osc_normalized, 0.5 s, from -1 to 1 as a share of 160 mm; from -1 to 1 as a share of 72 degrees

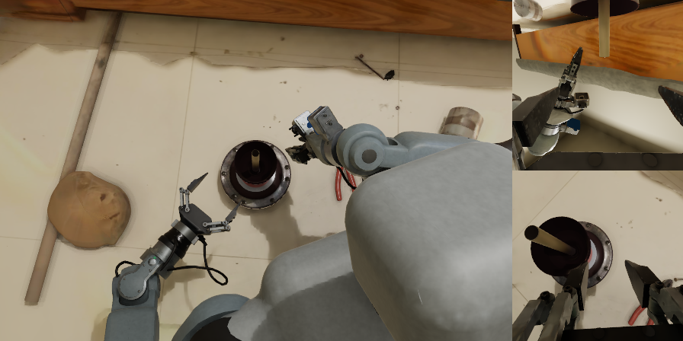R 351 -46 249, 40 23 -89, 36 -93 -7, 43. L 305 145 274, 52 -85 -8, 86 52 0, 101. Camera 53 156 1364, 23 -8 -97, -34 -94 0

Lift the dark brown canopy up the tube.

[0.000, 0.000, 0.000, 0.000, 0.000, 0.000, 0.17, 0.017, -0.025, -0.125, -0.053, -0.027, -0.029, -1.00]
